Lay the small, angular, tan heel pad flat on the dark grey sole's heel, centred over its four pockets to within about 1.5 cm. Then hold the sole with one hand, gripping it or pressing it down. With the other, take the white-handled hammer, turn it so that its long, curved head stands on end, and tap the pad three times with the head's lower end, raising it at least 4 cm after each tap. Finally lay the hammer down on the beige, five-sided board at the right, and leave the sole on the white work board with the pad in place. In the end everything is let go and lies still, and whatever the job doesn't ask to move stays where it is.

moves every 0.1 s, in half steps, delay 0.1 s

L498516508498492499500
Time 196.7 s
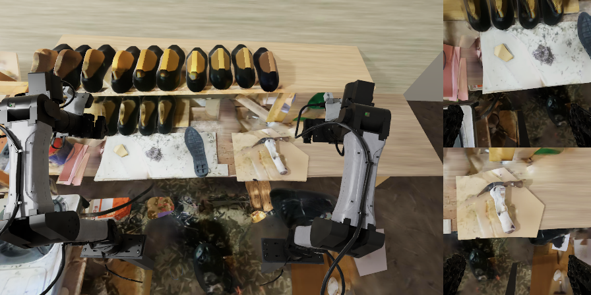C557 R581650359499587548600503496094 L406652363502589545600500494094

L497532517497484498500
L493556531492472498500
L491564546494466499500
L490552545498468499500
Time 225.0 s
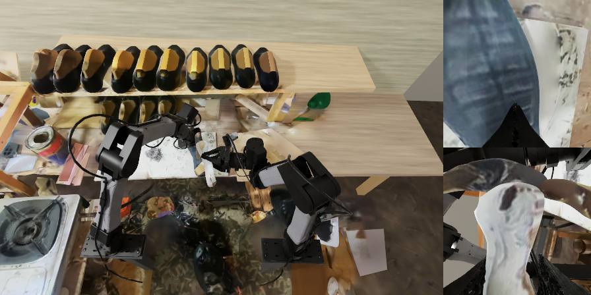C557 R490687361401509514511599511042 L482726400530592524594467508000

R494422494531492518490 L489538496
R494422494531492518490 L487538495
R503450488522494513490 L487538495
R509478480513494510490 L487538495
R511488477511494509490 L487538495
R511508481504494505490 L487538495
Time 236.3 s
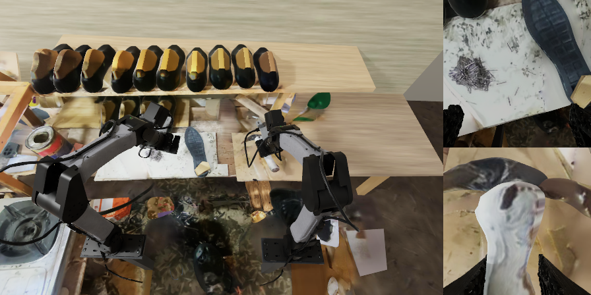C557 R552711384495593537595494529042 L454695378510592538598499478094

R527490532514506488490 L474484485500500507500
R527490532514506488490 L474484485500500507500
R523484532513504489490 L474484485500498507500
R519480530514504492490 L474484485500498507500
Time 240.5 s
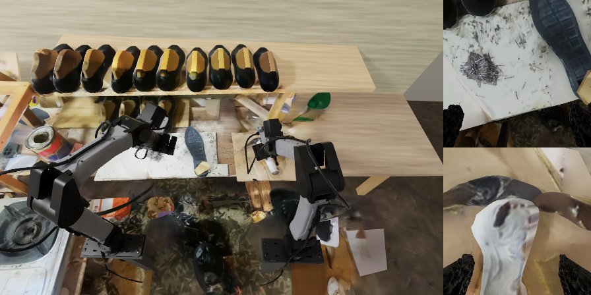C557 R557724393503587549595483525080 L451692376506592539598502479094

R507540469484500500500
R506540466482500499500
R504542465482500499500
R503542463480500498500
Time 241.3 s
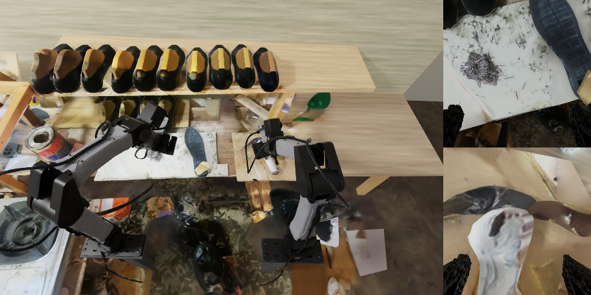C557 R557723394503587550595482524085 L451692376506592539598502479094

R496412428484498507500
R497404422486498512500
R498420404480498518506
R499436391477496524506
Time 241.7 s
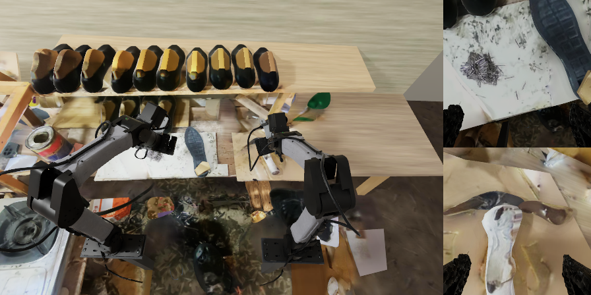C557 R558707390502585553596483524086 L451692376506592539598502479094

R501442384475496527507
R495442383475494531500
R490472403474492524500
R483498427474492520500
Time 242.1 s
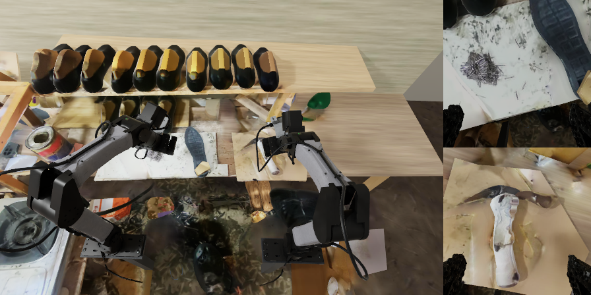C557 R561693380495584553597492522093 L451692376506592539598502479094

R479516446476492514500
R481520454477492512500
R482518459481494509500
R483516462481494509500
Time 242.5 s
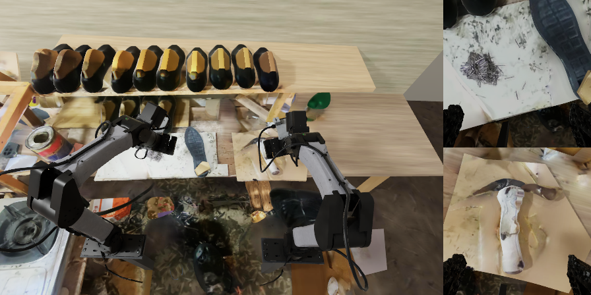C557 R560692376492586551597495523093 L451692376506592539598502479094

R484514465483494509500
R484514465483494509500
R485514466483494509500
R485514466483494509500
R485514466483494509500
R485514466483494509500
R485514466483494509500
R489512468484496507500
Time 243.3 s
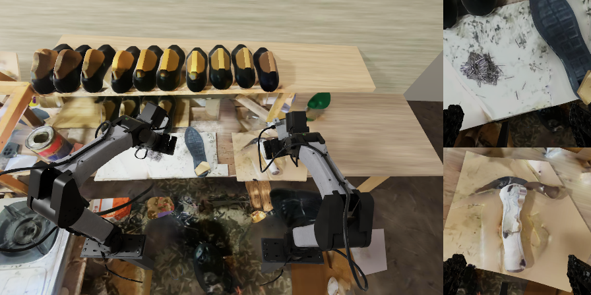C557 R560693375490587549597497524093 L451692376506592539598502479094

R492510474488498505500
R494506483492498502500
R498502487
R497502489
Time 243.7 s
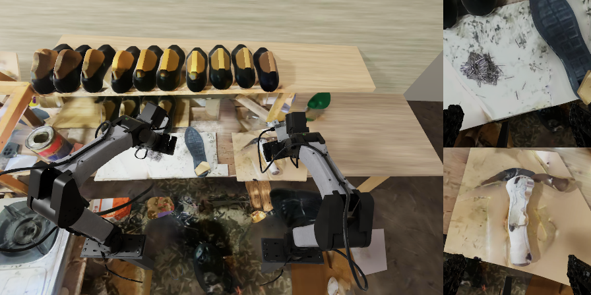C557 R559694373488588545597500526093 L451692376506592539598503479094

R499502490
R499502490
R499502490
R499502490
R499502490
R499502490
R500500493
R499500495
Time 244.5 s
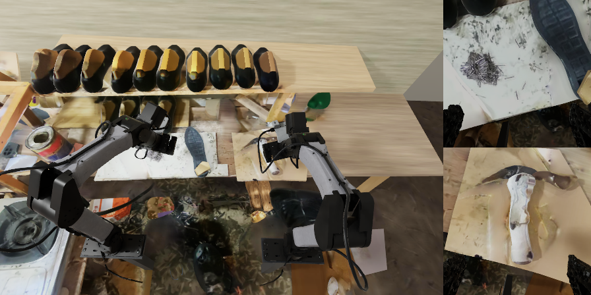C557 R558694372487589544597501526093 L451692376506592539598503479094

hold
hold
hold
hold
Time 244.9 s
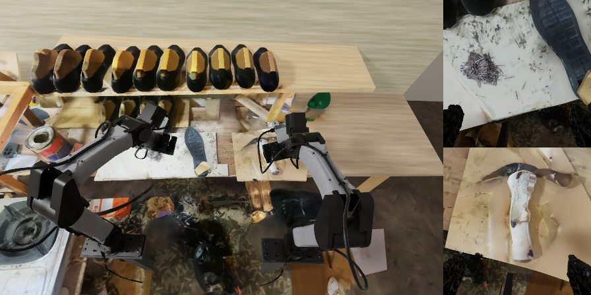C557 R558695372487589543597501526093 L451692376506592539598503479094

hold
hold
hold
hold
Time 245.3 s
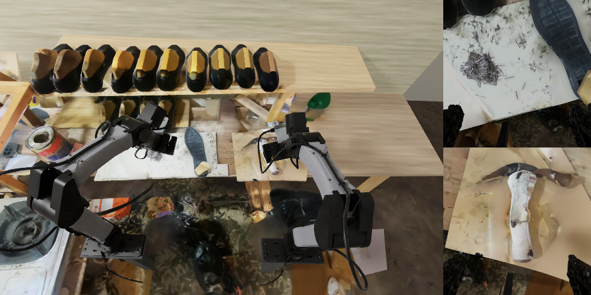C557 R558694372487589543597501526093 L451692376506592539598503479094

hold
hold
hold
hold
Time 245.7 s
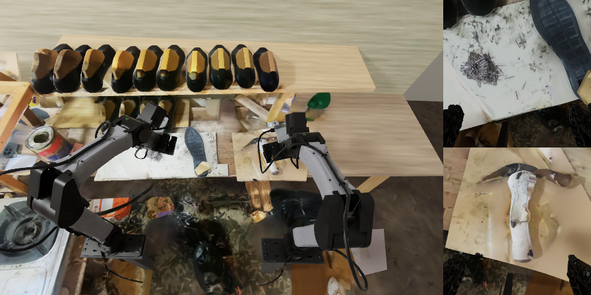C557 R558694372487589544597501526093 L451692376506592539598503479094

hold
hold
hold
hold
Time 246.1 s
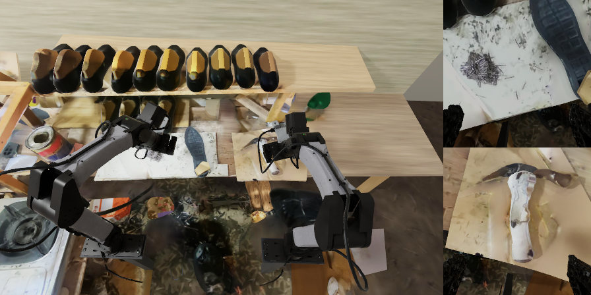C557 R558694372487589544597501526093 L451692376506592539598503479094

done
